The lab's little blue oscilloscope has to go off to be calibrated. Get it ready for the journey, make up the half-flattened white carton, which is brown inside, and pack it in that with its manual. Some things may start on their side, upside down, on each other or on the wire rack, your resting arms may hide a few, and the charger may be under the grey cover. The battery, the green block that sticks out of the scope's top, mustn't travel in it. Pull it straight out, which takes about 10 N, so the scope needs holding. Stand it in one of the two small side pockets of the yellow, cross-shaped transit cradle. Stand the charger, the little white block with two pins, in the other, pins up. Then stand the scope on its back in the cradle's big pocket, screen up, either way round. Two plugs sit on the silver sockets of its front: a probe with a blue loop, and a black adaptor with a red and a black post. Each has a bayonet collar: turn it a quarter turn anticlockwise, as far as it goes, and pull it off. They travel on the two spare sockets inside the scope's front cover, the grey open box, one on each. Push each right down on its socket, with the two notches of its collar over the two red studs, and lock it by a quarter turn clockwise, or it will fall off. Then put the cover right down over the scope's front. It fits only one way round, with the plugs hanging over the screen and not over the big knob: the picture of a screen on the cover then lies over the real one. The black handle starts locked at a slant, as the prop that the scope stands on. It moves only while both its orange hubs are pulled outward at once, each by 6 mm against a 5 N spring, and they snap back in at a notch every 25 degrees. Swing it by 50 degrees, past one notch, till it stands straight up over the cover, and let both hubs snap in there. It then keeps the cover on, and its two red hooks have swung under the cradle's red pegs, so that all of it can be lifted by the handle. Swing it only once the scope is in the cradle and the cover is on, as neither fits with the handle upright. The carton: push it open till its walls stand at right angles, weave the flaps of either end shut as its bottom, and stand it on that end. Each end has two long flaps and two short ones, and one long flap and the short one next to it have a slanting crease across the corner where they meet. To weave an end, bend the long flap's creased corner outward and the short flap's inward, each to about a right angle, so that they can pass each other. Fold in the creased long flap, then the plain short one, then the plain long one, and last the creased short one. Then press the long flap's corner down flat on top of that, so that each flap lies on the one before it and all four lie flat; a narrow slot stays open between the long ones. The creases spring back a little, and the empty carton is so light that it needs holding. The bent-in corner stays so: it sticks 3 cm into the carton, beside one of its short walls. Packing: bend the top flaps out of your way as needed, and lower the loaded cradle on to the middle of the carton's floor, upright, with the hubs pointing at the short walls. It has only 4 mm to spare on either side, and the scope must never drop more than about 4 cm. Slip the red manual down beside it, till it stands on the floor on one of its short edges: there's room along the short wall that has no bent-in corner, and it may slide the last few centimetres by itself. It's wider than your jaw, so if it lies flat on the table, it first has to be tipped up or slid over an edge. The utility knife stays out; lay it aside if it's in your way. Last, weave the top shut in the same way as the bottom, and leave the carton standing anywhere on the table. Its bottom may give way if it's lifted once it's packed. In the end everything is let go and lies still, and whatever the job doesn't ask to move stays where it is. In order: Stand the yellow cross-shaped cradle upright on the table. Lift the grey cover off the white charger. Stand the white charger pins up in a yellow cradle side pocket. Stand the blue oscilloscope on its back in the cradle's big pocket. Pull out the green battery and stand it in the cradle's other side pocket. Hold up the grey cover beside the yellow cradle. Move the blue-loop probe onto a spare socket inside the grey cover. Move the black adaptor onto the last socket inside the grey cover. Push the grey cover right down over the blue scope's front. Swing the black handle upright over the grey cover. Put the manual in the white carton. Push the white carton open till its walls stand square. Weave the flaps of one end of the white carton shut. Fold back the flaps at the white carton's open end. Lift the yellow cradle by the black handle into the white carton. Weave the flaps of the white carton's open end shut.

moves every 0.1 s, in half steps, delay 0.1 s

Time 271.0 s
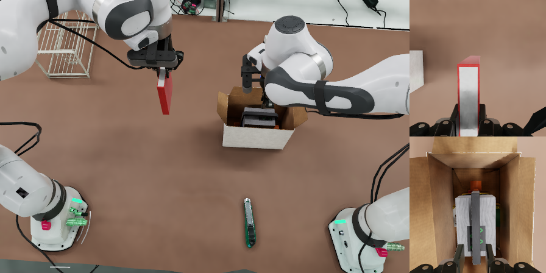C565 R553719388502600501507499600028e623610301 L469688394500600499400500506023e379609315

R512434499
R516436499499500502506 L528488498
R519434498499500502506 L555476495
R521434497 L574468493
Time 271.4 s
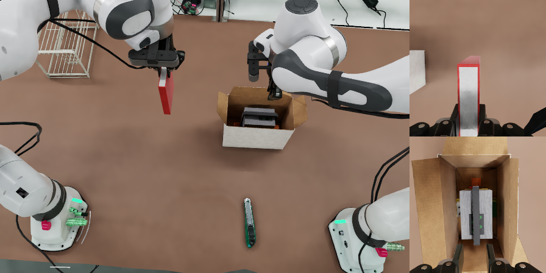C565 R556703388501600501508499600034e626609295 L474686393501600499400501506023e381610316

R512460499 L543482498
R514464498499500502505 L539486501
R521456499499500502505 L550484497
R529434498 L576480494
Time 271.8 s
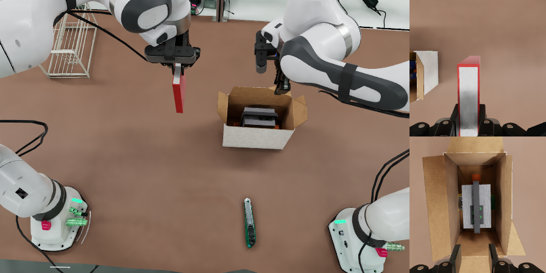C565 R559695388501600501508499600037e628609291 L482682392501600499400501506023e385611321

R517456497 L547490498
R523476498497498501506 L541494502502500501490
R538478498497498501506 L550494497
R556458498499500502505 L577492492
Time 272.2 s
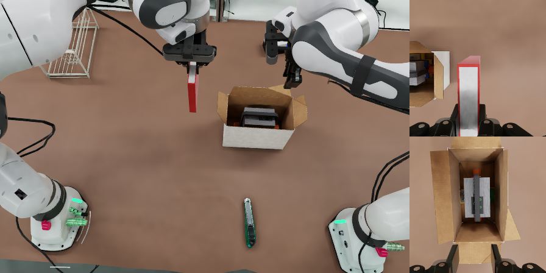C565 R565687387501600500508500600043e630609287 L493680391501600499400501506023e392613327

R533470496 L550500497
R525508494 L543502503
R532538498 L552502498
R546538502 L572506492
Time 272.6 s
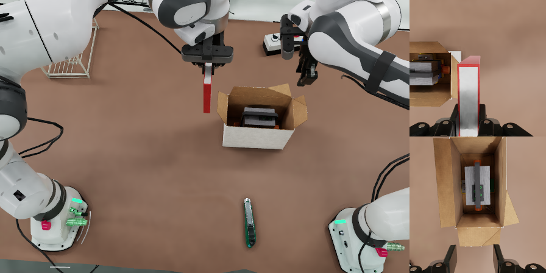C565 R574685386501600499508500600046e632609282 L507680390501600500400501507023e400617333

R530520501 L550508497
R514522498 L531504504
R512530499 L527502499
R515534501 L536510495
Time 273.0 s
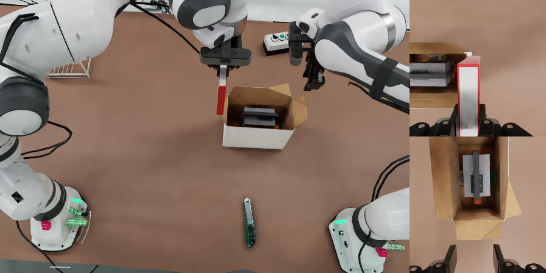C565 R579689386501600500508500600046e633609280 L515681389501600499400501507023e407622337

R513524502 L531514499
R506518501 L521506503
R506516501 L515502501
R506514501 L514504498
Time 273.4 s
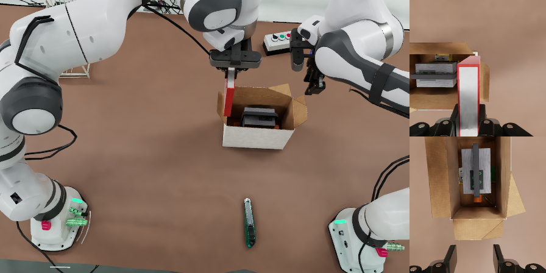C565 R581694386501600500508500600046e634609280 L520682389501600499400501507023e412625340

R508512502 L516508499
R506512501 L515506501
R506514501 L516506499
R504510502 L509504500
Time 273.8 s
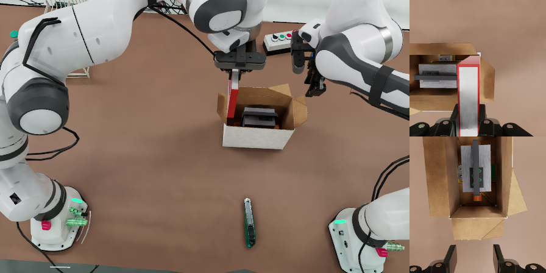C565 R582696386501600500508500600046e634609279 L523683388501600499400501507023e414627340

L504502502
hold
hold
hold
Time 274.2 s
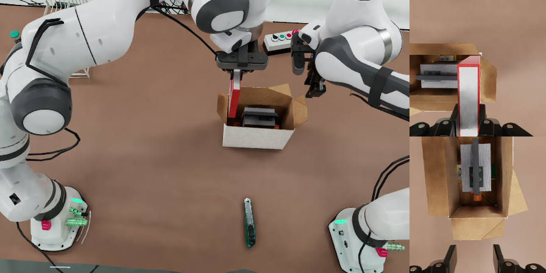C565 R583697386501600500508500600046e634609279 L524683388501600499400501507023e415628341

hold
hold
hold
hold
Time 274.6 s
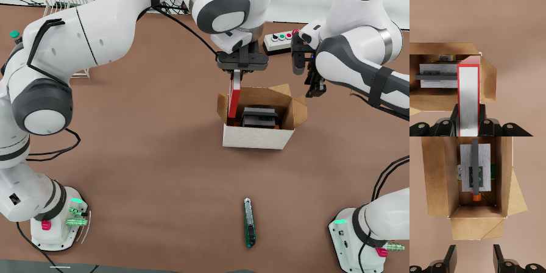C565 R583697386500600500508500600046e634609279 L524684388500600500400500506023e415628341

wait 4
L508516502
L519532502
L515548505
L506550507
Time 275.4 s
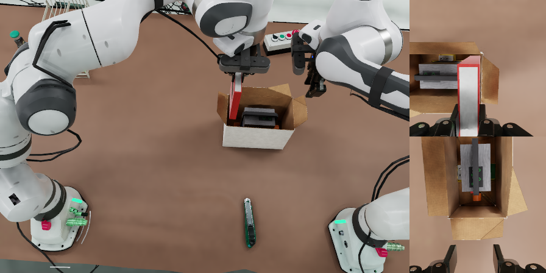C565 R583697386500600500508500600046e634609279 L526688388500600499400500506023e416629341

L494548508
L495548506
L496556503
L497562501
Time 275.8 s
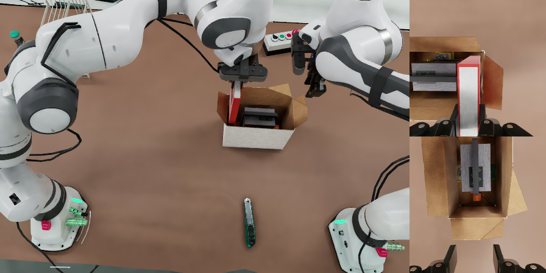C565 R583697386500600500508500600046e634609279 L526699390500600500400500506023e416630342

L498568499
L498568499
L497566501
L497566501
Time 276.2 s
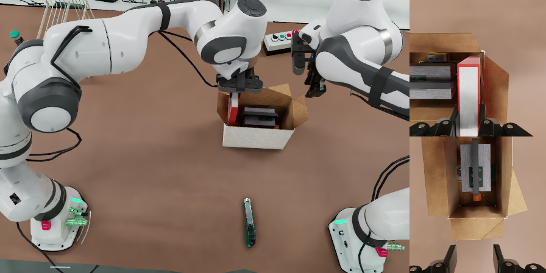C565 R583697386500600500508500600046e634609279 L526713390500600500400500506023e416630343

L499562502
L503558499499500502490
L504554500
L506550501501500503490
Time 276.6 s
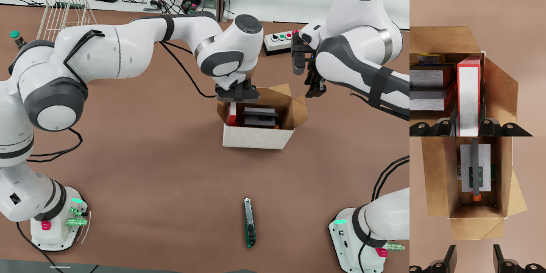C565 R583697386500600500508500600046e634609279 L525725390499600499400499506023e418632345

L504530502
L502524501
L502522501499500502490
L502526501
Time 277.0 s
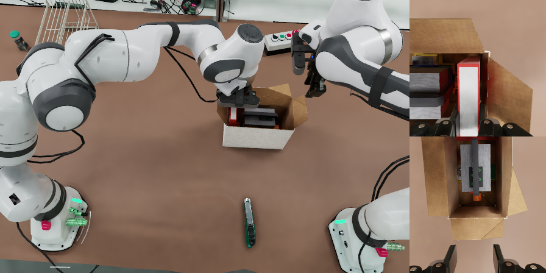C565 R583697386500600500508500600046e634609279 L526733390497600499400497507023e420635346

L504524500
L500516500502500501490
L498516499
L496514498
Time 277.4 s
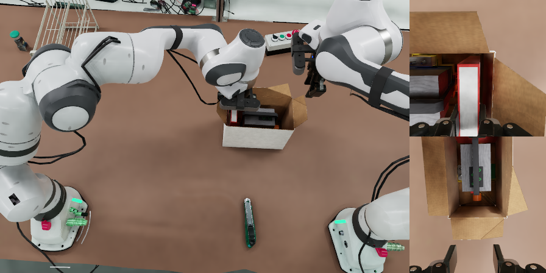C565 R583697386500600500508500600046e634609279 L527736390497600499400497507023e422637347

L497514501499498502490
L499512502e501508512
L499516502
L498514499499500502490
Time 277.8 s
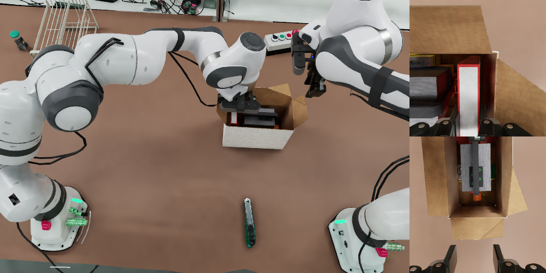C565 R583697386500600500508500600046e634609279 L527739390496600500400496506023e422638347

L500506500
hold
hold
hold
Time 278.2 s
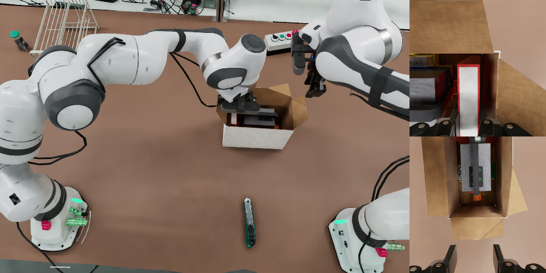C565 R583697386500600500508500600046e634609279 L527740390496600499400496506023e423639348

hold
R504510502500514500500 L498498499500500500514
R506520505500530500500 L498498499500500500507
R507524508500532500500 L498468499500500500507
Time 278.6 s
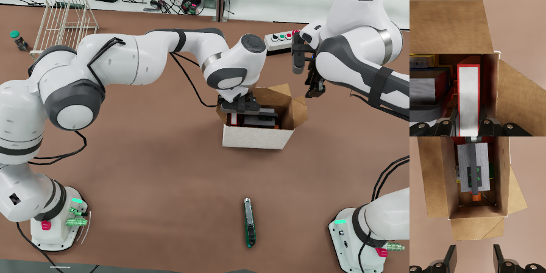C565 R583698386500600500515500599046e634609279 L528740390496600499400496506027e423639348

R503520508498528499500 L496442500
R502516505498526499500 L498424499
R504518506498524499500 L497430496
R506518507500526500500 L497438496
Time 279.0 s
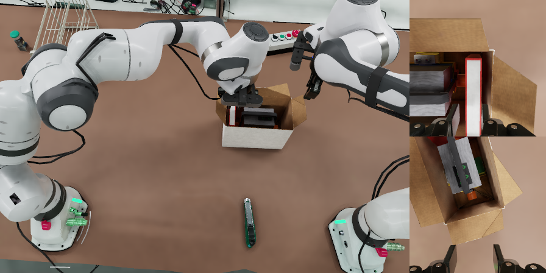C565 R585702387500600499535501594046e633609281 L527728391495600500400495506030e421636347

R504518506500524500500 L496440498
R503518508498526499500 L474448499500500500512
R504522506498532499500 L453460500500500500512
R503518508499522497500 L456476499498502499508
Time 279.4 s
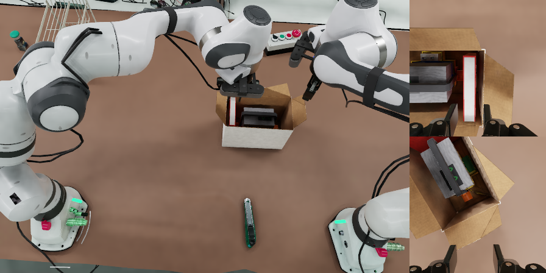C565 R586707388500600498556502583046e632609282 L522715391495600501400495506042e417631344

R504516506501518498500 L452484499498502499517
R504514506501524498500 L445494499498500499517
R507518508498526499500 L431494501498500499516
R504520506498524499500 L430486502499500497524
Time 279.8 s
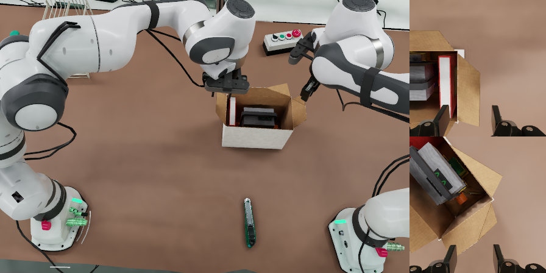C565 R587709389500600498567501574046e631609283 L512712392494600500400494506056e409624341

R501518507498524499500 L432490499499500497517
R504516506500524500500 L436494501499502497515
R504518506500526500500 L433492501499502497516
R504518506498526499500 L433490501499500497510
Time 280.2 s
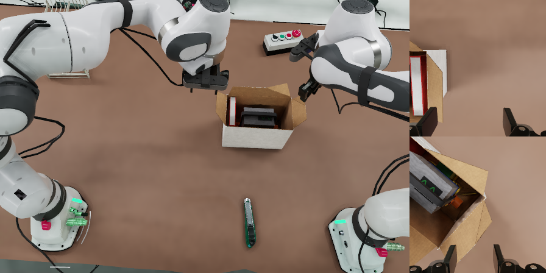C565 R588713390499600497580502561046e630609285 L498709392495600500400495506078e399617334

R502518505499524497500 L435490502501500498507
R503518508498522499500 L433490501
R503520508500522500500 L435490502
R504522506498522499500 L433490501
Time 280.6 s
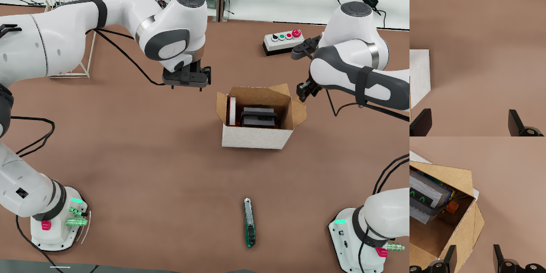C565 R589716391499600497589502546046e629609287 L484706393494600500400494506087e390613327

R501528503501512498500 L432490503
R499532502 L433490501
R499536502 L437490503
R499530502500496500500 L435488502
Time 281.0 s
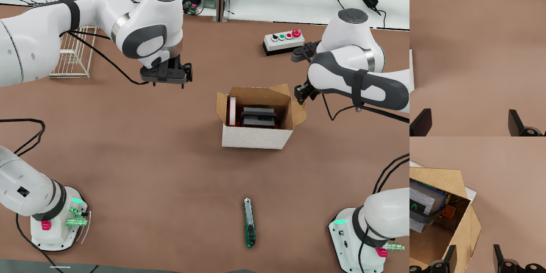C565 R589722391499600497592502539046e629609290 L470704394495600500400495506087e383610318

R496522503500492500500 L433490501
R497520501500490500500 L433490501
R491510500500478500500 L462494500
R488502501500466500500 L493500497
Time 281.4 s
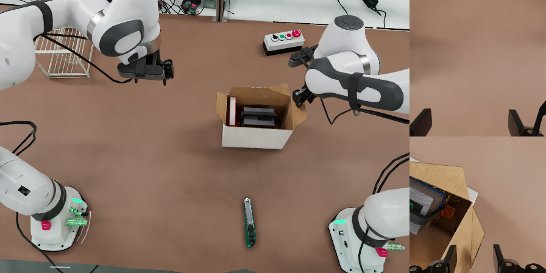C565 R588726391499600497589502545046e628609292 L456701395495600501400495506087e377609311

R486492502500462500500 L508504497
R488494501500464500500 L506504501
R490496502499464502500 L504502502
R488496501497462501500 L504502502
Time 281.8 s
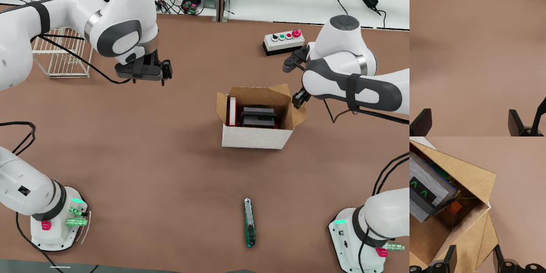C565 R586725391499600497574502568046e629609292 L456701394495600500400495507087e376609310

R486494502497462501500
R486494502500464500500
R488496501500464500500
R488498501500462500500
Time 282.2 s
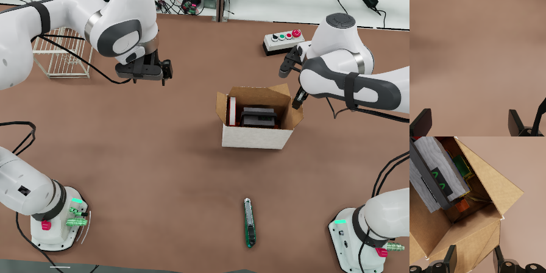C565 R583724391499600497552503585046e629609293 L456701394495600500400495506087e376609311

R488500501499462502500
R490502502499464502500
R493506501500464500500
R490506502500464500500
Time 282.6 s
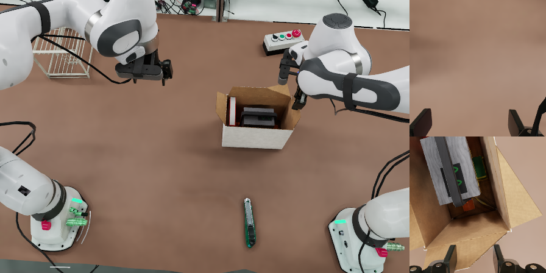C565 R581724391499600497523503597046e629609294 L456701394495600500400495506087e376609311

R489508499500462500500
R489508499499462502500
R490512493499466502500
R493514488500468500500
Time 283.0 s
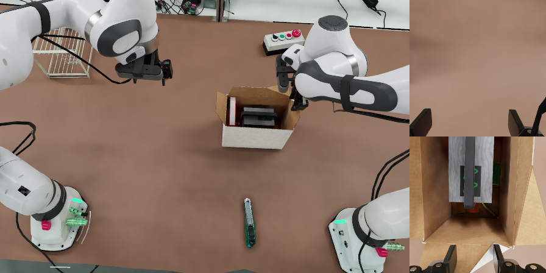C565 R579725390499600497499503600046e629609295 L456701394496600500400496506087e376609311

R495510491500482500500
R499504497
R503478504
R500464504
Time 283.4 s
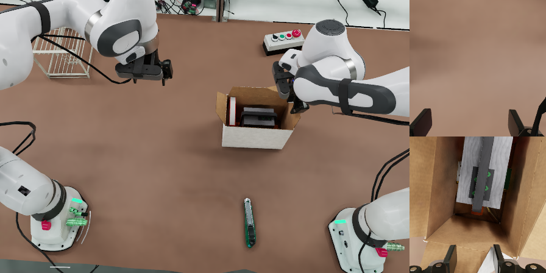C565 R578727389499600497488503599046e629609294 L456701394496600500400496506087e376609311

R500456504
R501478503
R501486503
R501484503
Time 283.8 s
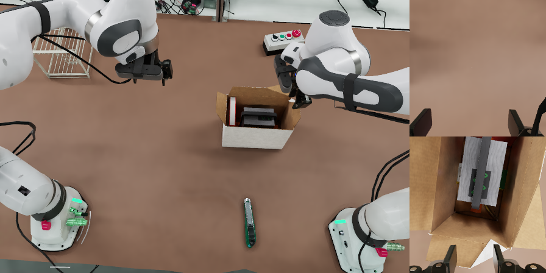C565 R578720389500600497488503599046e630609292 L456701394496600500400496506087e376609311

R499480502
R500482500
R500486500
R501484503
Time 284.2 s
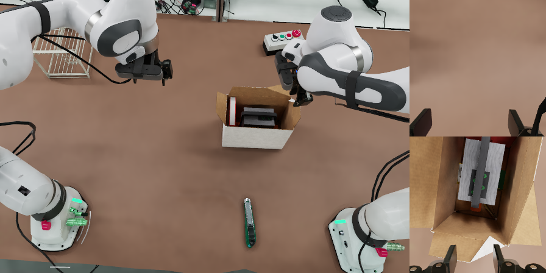C565 R578717390500600497488503599046e630609291 L456701394496600500400496506087e376609311

R501484503
R502490501
R500496500
hold
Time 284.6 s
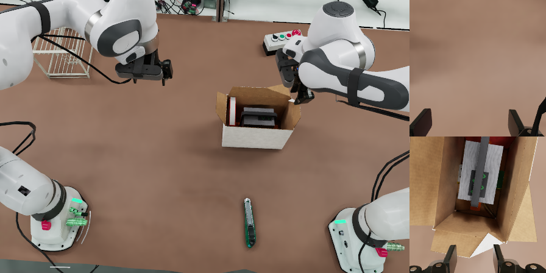C565 R578715390500600497488503599046e630609291 L456701394496600500400496506087e376609311

hold
hold
R501514525500508500473
R502528552503518499473
R503536563503520499477
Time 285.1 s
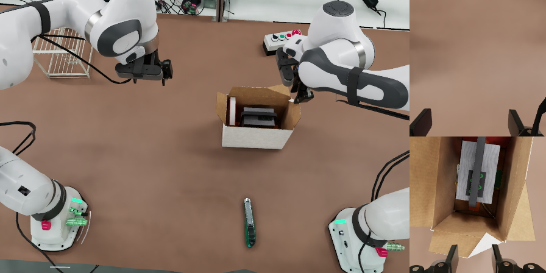C565 R578717395499600498495502600032e629609294 L456701394496600500400496506087e376609311

R502538561504516497468
R499534557505516498479
R499526544503512499481
R494528532500504500490
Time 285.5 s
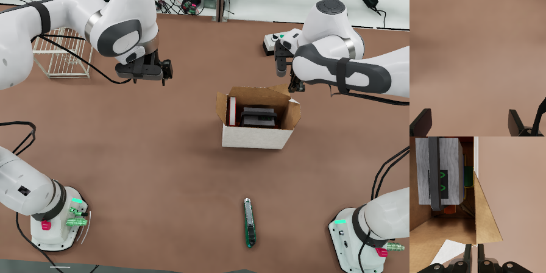C565 R578724406499600500506500600000e627610305 L456701394496600500400496506087e376609311

R487524527
R486528529
R487532532
R494516522
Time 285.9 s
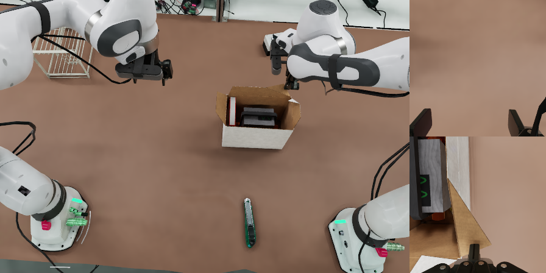C565 R576729411499600499506501600000e625612312 L456701394496600500400496506087e376609311

R498504508
R498460499
R496422498
R466432497
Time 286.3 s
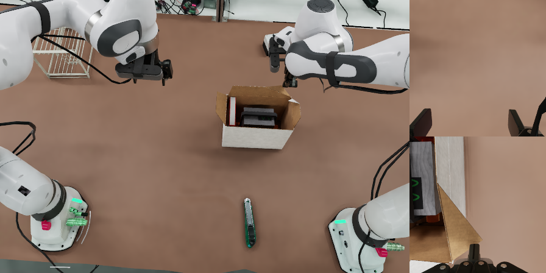C565 R575723412499600500506500600000e624612314 L456701394496600500400496506087e376609311

R438476495
R436514501
R441506508
R442492506
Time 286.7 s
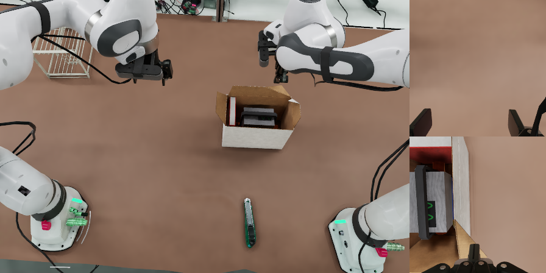C565 R565720411499600500506501600000e623613314 L456701394496600500400496506087e376609311

R432498499
R431506501
R436504505
R441502503
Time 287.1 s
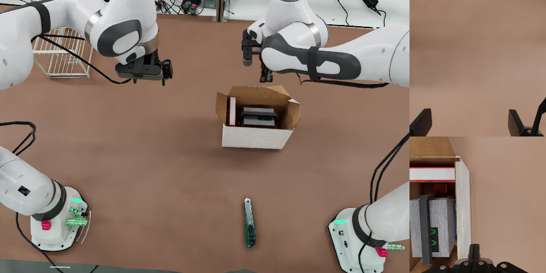C565 R551720411499600500506500600000e619615319 L456701394496600500400496506087e376609311

R468522498
R493542497
R500536480
R496516463
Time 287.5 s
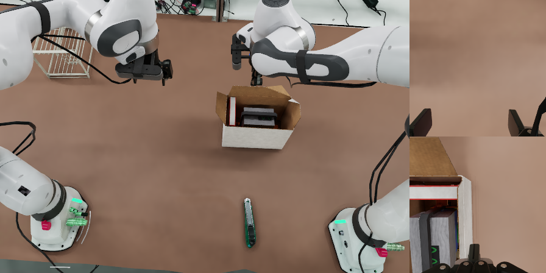C565 R545725410499600499506501600000e617616322 L456701394496600500400496506087e376609311

R494504451
R497514450
R498532462
R499538469
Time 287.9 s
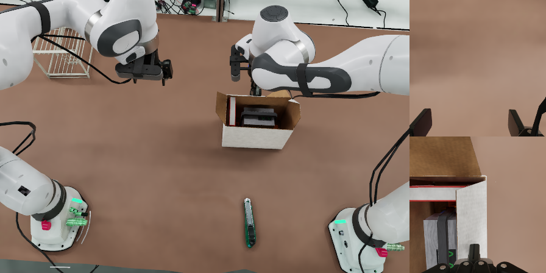C565 R544727401500600500506500600000e617615318 L456701394496600500400496506087e376609311

R499536475
R499536475
R499520484
R498508495
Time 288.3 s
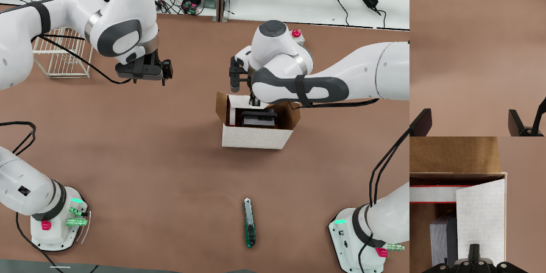C565 R544734396499600500506500600000e617614317 L456701394496600500400496506087e376609311

R501460498
R500416500
R473410496
R448442493
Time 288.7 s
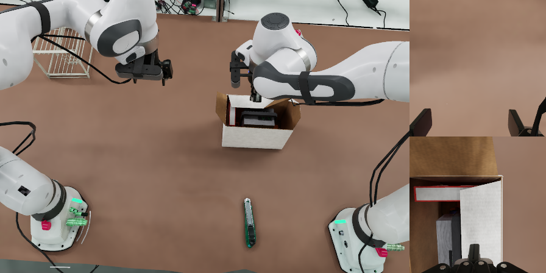C565 R543720396499600500506500600000e617614314 L456701394496600500400496506087e376609311

R425494495
R428502502
R431500501
R430498498
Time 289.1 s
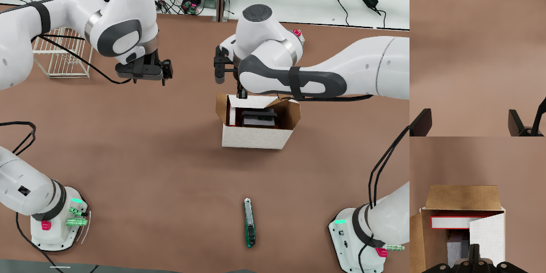C565 R530719395499600500506501600000e614616317 L456701394496600500400496506087e376609311

R428502499
R429502500
R429502500
R430502498
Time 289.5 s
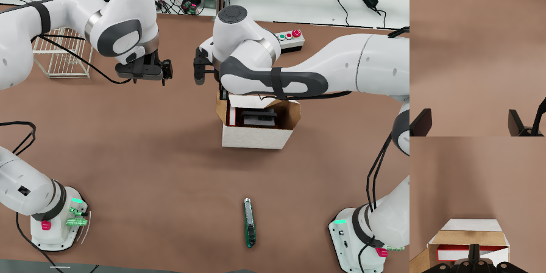C565 R513719394499600500506501600000e607621324 L456701394496600500400496506087e376609311

R436502499
R464528501
R489550504
R506562505
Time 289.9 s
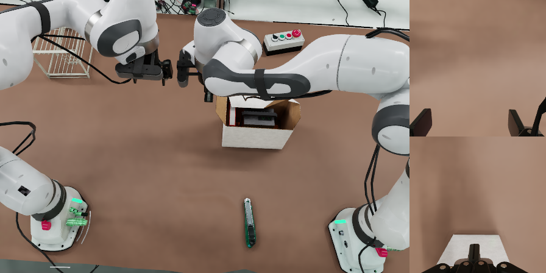C565 R505723393500600499506501600000e602625328 L456701394496600500400496506087e376609311

R505556503
R522514500
R534484498
R544464496
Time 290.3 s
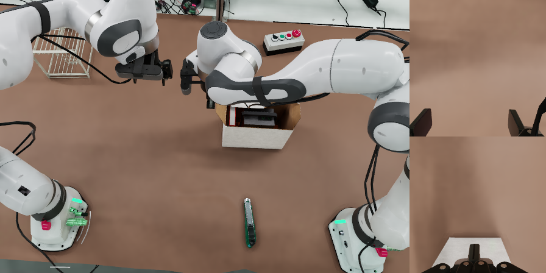C565 R509729394500600500506500600000e603625328 L456701394496600500400496506087e376609311

R542468491
R545488490
R550498493
R550510493
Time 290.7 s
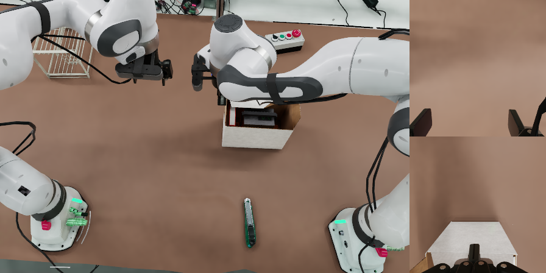C565 R517725392500600500506500600000e608620324 L456701394496600500400496506087e376609311

R545518493
R527514495
R519518498
R516520499
